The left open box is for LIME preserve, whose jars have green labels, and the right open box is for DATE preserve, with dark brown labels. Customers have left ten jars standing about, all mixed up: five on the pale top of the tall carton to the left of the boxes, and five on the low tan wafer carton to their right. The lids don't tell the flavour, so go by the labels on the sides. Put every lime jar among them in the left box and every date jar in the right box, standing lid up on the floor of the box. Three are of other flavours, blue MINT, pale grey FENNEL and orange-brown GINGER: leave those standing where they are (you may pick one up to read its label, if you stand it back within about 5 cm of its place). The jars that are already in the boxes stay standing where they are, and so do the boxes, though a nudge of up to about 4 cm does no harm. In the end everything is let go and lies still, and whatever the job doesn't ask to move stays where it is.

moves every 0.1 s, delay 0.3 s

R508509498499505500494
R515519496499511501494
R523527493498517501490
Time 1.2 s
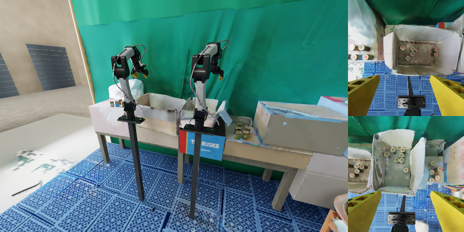C523 R575534514515587547595501468094 L425534563516587546594500466094

R526527490499520500493
R528526488499522500490
R528526487499523500493
R529526487499524500490
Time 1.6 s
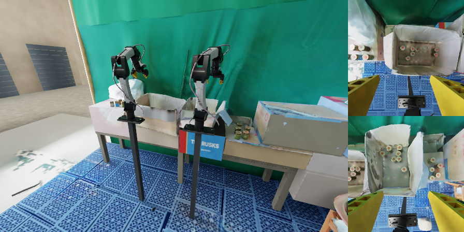C523 R580542514517589543591502459084 L425534563516587546594500466094

R529527487499524500493
R530528487499524500500
R530529488498524501500
R530532489497524502500
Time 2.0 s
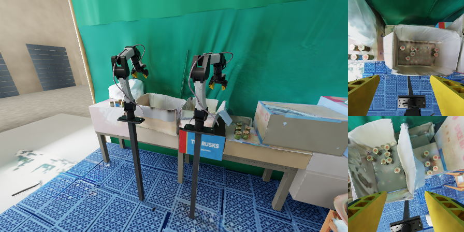C523 R589553511525590536580502440071 L425534563516587546594500466094

R530533489497524502500
R530533489498524502500
R530532488498525502500
R529533488498525502500
